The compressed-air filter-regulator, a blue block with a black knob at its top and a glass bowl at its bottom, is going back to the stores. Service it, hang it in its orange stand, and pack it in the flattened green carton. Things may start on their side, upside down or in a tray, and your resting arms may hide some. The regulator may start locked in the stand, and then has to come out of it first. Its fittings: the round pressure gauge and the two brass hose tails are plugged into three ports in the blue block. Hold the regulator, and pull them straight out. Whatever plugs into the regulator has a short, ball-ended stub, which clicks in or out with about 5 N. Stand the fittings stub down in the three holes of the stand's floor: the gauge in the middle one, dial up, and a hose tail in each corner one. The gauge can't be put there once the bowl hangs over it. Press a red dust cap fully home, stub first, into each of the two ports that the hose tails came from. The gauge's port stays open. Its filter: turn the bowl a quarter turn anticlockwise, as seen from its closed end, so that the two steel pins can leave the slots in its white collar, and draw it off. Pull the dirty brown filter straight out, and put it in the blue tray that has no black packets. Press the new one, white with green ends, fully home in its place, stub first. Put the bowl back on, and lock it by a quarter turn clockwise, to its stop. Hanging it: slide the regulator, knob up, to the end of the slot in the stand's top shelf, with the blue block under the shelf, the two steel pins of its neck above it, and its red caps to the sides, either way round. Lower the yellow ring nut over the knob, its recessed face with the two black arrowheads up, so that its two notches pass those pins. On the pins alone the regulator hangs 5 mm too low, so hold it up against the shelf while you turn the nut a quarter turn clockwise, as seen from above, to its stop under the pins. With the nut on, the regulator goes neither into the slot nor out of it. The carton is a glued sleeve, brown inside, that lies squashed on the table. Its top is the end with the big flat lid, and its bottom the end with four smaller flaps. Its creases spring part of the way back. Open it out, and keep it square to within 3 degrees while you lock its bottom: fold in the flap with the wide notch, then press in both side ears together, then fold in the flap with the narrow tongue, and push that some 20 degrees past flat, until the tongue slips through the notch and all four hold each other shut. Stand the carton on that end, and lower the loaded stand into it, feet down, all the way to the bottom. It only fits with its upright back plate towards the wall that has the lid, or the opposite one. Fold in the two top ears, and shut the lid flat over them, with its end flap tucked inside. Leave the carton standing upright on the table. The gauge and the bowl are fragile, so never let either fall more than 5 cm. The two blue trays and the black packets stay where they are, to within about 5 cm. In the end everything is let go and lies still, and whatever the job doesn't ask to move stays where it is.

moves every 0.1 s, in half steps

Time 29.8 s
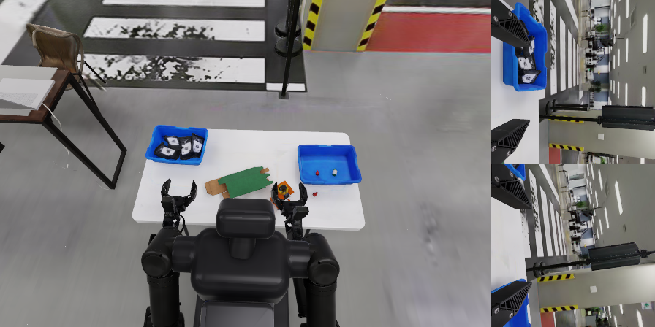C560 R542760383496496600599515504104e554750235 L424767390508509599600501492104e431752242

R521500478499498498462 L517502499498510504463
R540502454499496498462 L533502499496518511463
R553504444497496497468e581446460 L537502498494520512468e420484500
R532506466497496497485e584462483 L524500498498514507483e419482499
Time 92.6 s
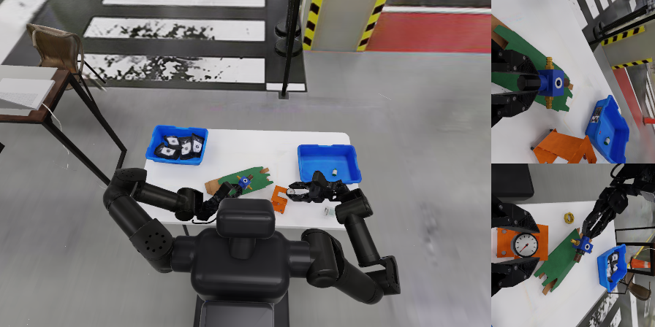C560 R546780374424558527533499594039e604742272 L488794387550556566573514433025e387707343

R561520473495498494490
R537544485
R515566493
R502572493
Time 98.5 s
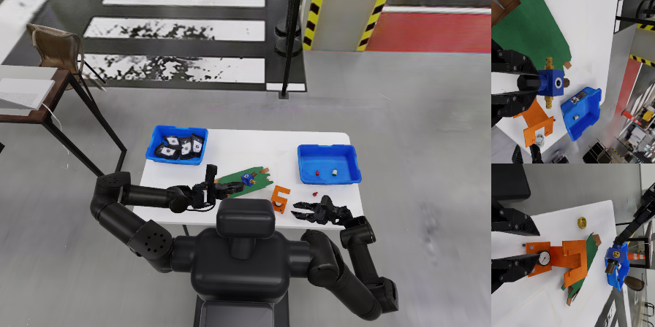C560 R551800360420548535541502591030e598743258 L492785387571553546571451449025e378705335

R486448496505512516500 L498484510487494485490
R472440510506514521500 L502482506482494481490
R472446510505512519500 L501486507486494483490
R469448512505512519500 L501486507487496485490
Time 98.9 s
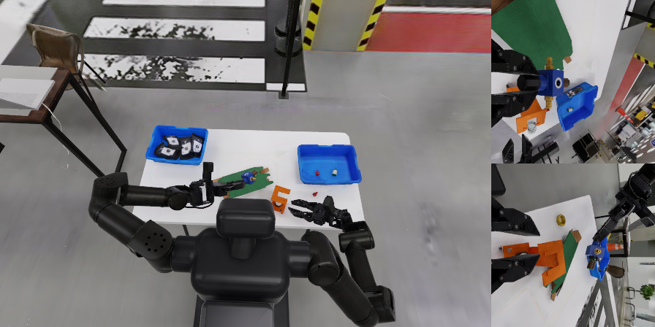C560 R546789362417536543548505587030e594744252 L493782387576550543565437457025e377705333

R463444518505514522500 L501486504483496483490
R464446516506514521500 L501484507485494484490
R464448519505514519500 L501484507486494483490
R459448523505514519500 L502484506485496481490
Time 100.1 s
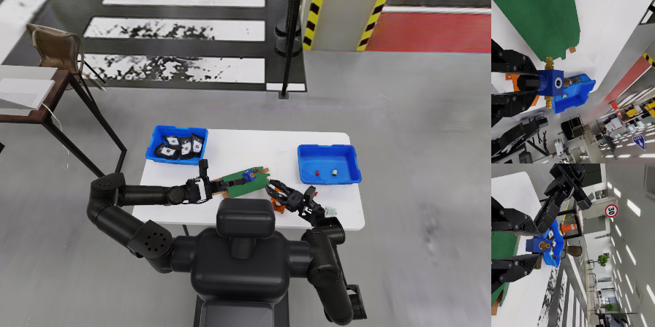C560 R519768380422506563563518576030e577757255 L494778388582542539554420472025e376705332

R475496523e496510521
R479498525501502502500e498510523
R476496522
R481498518503502503500
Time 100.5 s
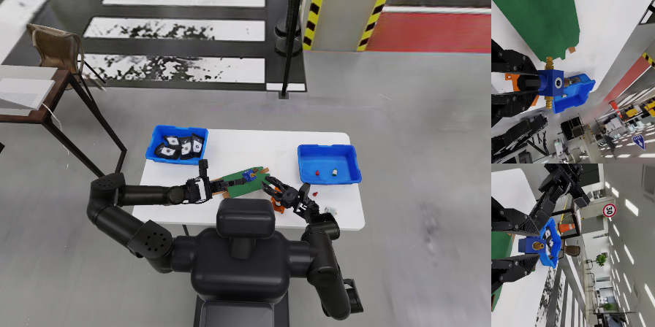C560 R515768384423505563563518575030e576759259 L494778388582542539554420472025e376705332

R487498516
R490498513
R490498513
R489498512500502503500
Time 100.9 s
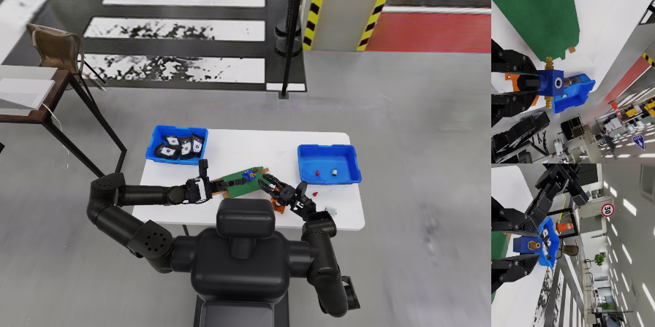C560 R512768387423503564563518575030e575760262 L494778388582542539554420472025e376705332

R489498512
R492500509e509500511
R498500507e512498508
hold
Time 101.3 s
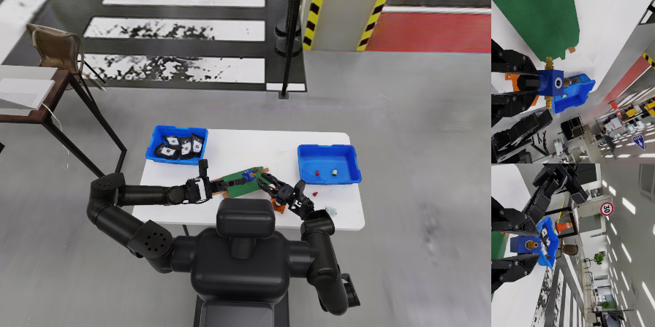C560 R511768388423503564564519575030e575761263 L494778388582542539554420472025e376705332

hold
hold
R486498511
R472500523501502502500
R466502528500504503500
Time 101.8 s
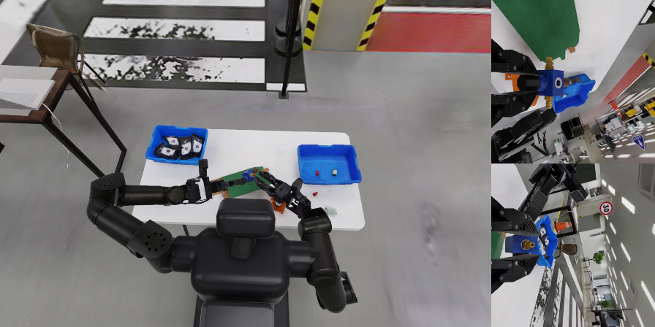C560 R507768391424503565564519574030e573762266 L494778388582542539554420472025e376705332

R471502524
R479500515e504502520
R491500508500500500470e512498511
R498500501500500500470
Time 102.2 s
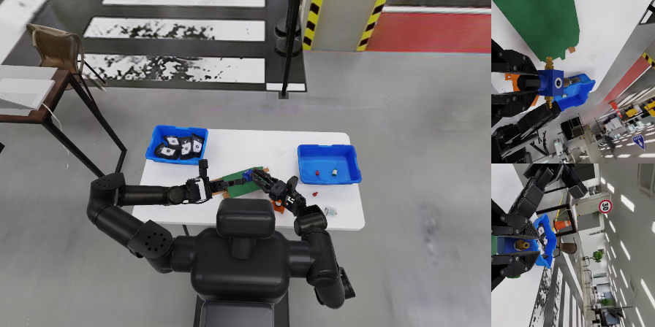C560 R504768394425502566565520573016e573763269 L494778388582542539554420472025e376705332

R500500500500500500480
R500500500500500500489
R500500500500500500489
R500500500500500500489
R503494497
R507490496
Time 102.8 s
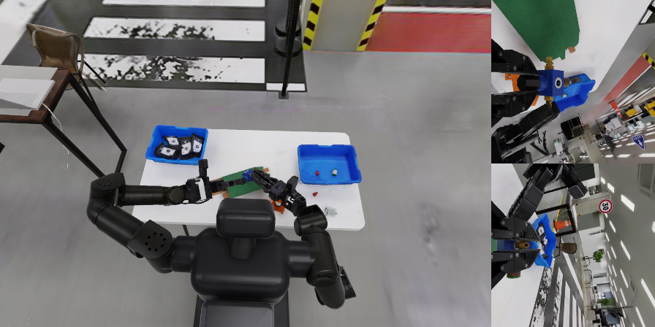C560 R504768394425503566565520573012e573762269 L494777388582542539553420472025e376705332

R509488495
R510486497
R515480496 L497502503
R518476493
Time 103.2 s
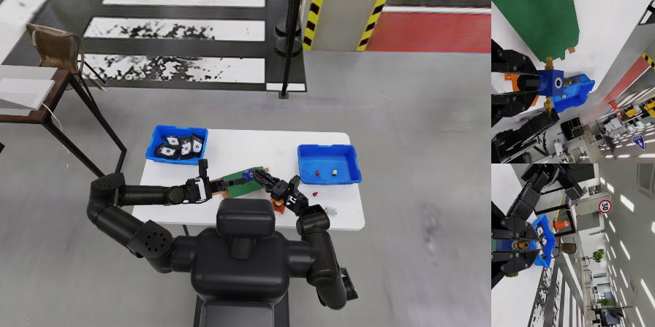C560 R506765393425503566565520573012e575762268 L494778388582542539554420472025e376705332

R512484496
R506494498
hold
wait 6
R526506491500494490490
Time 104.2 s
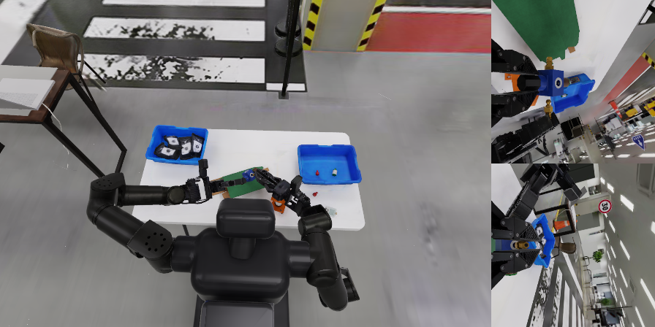C560 R508764392424503565564519574012e577761267 L494777388582542539554420472025e376705332

R556512483496486480490
R560512488495488478490
R560510488496490480490
R562512481495486478490
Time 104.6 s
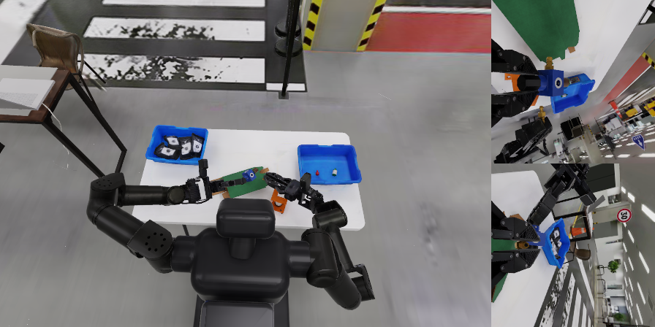C560 R519766388419517557559513580012e588755268 L494777388582542539554420472025e376705332

R558512486495490478490
R558510486495490478490
R563514479494486477490
R560514488495488481490
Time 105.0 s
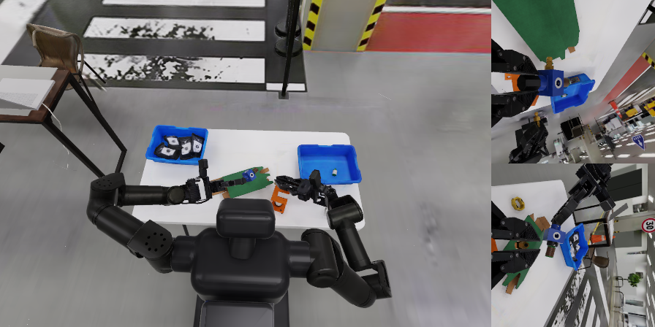C560 R531769384418532548552507585012e599746270 L494777388582542539554420472025e376705332

R560516488495488481490
R566516483494486477490
R560512488496490480490
R560514488496490480490
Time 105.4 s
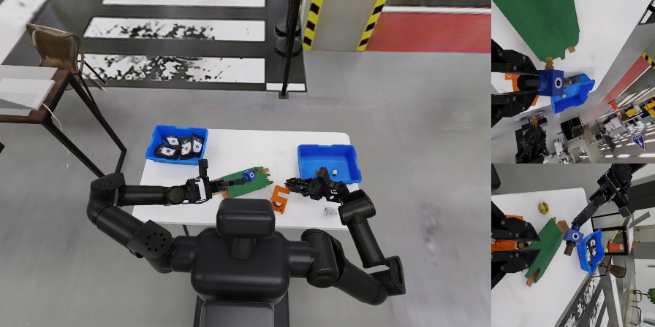C560 R543771380419545539545503589012e607739272 L494777388582542539554420472025e376705332

R566518483494488477490
R560514488495490478490
R548534489496490483490
R542554489496490483490
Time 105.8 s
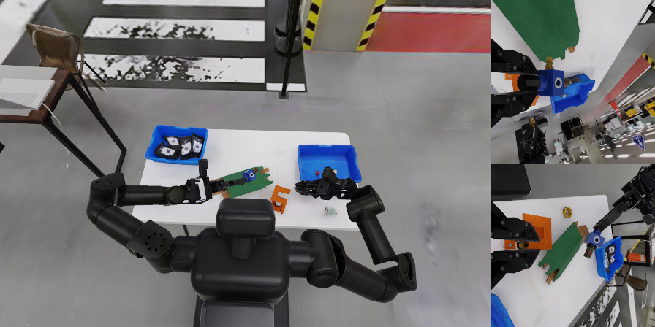C560 R554777377424557530537500593012e612732274 L494777388582542539554420472025e376705332

R535558489494494487490
R513560497498496494490
R498570501
R491574502
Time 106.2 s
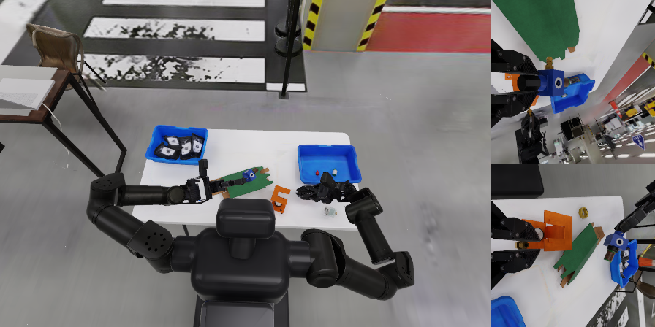C560 R556789377426561528534499594012e611734276 L494777388582542539554420472025e376705332

R488574504
R485574507
R482572507
R472556510
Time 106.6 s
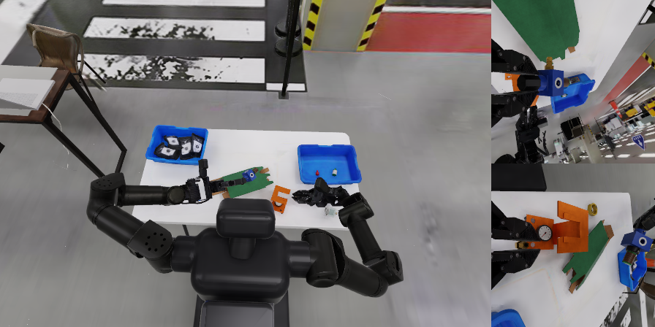C560 R553803378426561528534499594012e606740278 L494777388582542539554420472025e376705332

R465540513
R467528514
R481516508
R484512505
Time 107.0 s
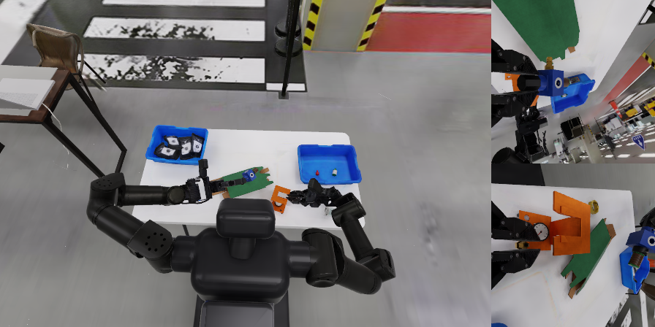C560 R548808380426561527534500594012e603744281 L494777388582542539554420472025e376705332

R484512508
R481512508
R485510507
R485508504
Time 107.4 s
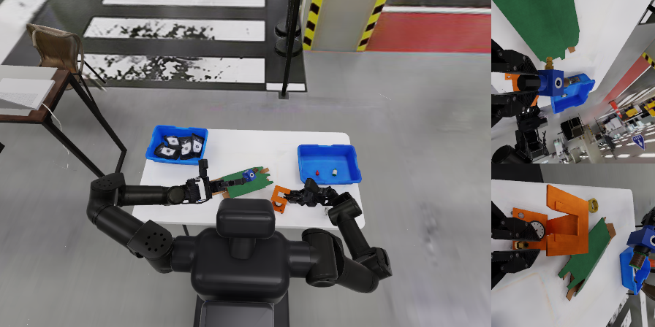C560 R545810381426561528534500594012e602746282 L494777388582542539554420472025e376705332

R487508506
R485508507
R487508506
R493506504
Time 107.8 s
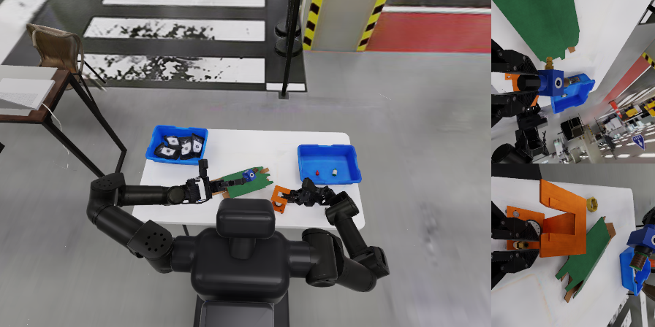C560 R542811382425561527534500594012e600747283 L494777388582542539554420472025e376705332

R498504501
hold
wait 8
R502500499
R502504499
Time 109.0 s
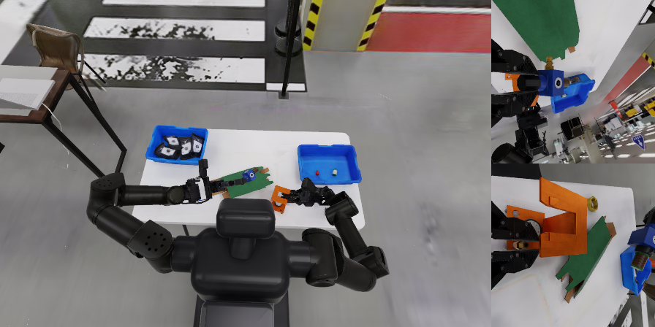C560 R542811382426561528535500594012e600747283 L494777388582542539554420472025e376705332

R502510499
R499514498
R497514500
R500512500
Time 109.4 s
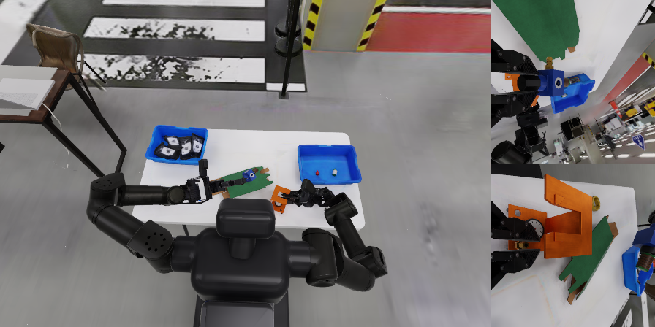C560 R542814382426561528535500594012e599748284 L494777388582542539554420472025e376705332

R500512500
R500512500
R500514500
R500508500
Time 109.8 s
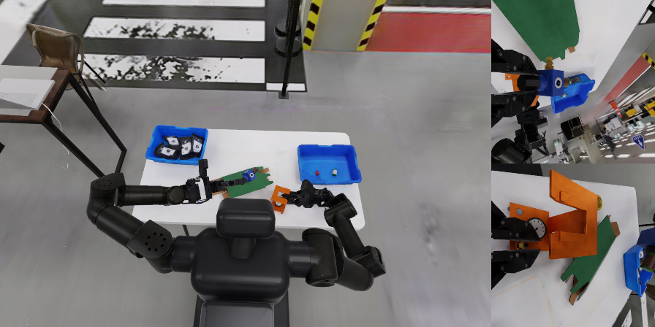C560 R542816382425561528534499594012e598749284 L494777388582542539554420472025e376705332

R502506499
R500506497
R500506497
R502506496
R502506496
R502506496
R502506496
R502506496500500500514
R502506496500500500514
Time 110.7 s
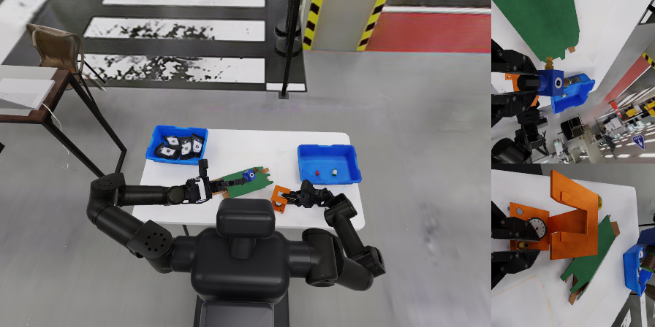C560 R542816382426561528535499594017e598749284 L494777388582542539554420472025e376705332

R500504497499500498512
R497496500500500500505
R498496501
hold
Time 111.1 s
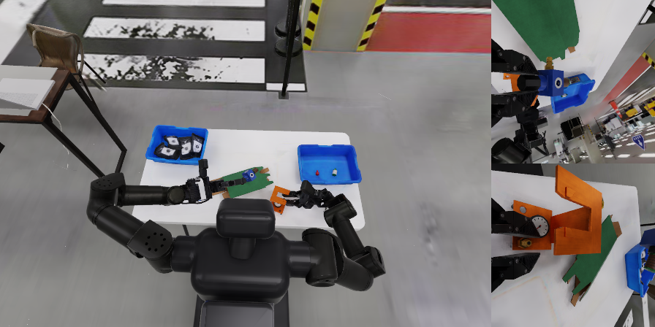C560 R542817382426561528535500594025e599749284 L494777388582542539554420472025e376705332

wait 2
R525488493
R550478482
R560480485496510498507
R552486491492520499507
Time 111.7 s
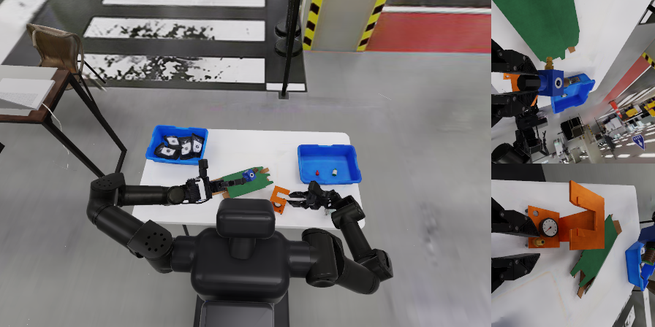C560 R551813379427562530539502592029e602745280 L494777388582542539554420472025e376705332

R537492498487528500505
R525498503484532500500
R518498503486532499500
R518498506487534500500
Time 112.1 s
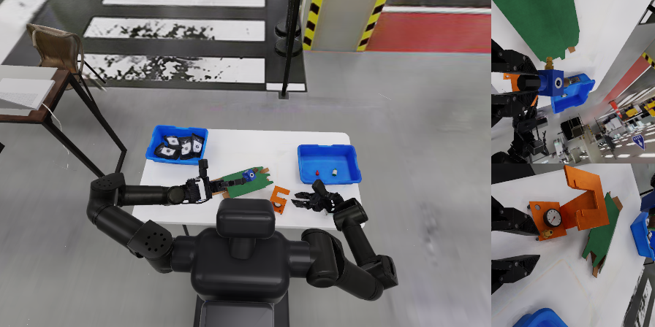C560 R557813380436566539560511580032e603744275 L494777388582542539554420472025e376705332

R518498506486534501500
R518498506484534500500
R519496508486534499500
R518496509487532500500
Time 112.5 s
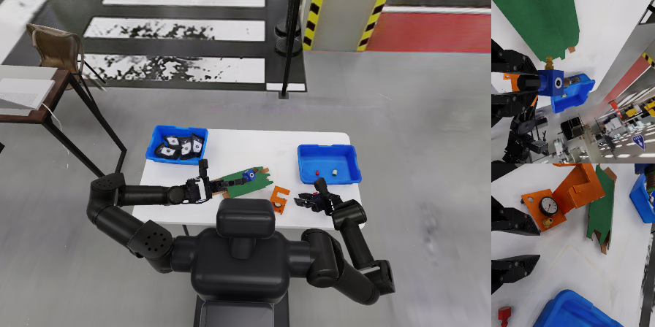C560 R561814381447571546577519560032e600746272 L494777388582542539554420472025e376705332

R518496509487532500500
R519496510487534500500
R519494510487534500500
R520494512486534501500
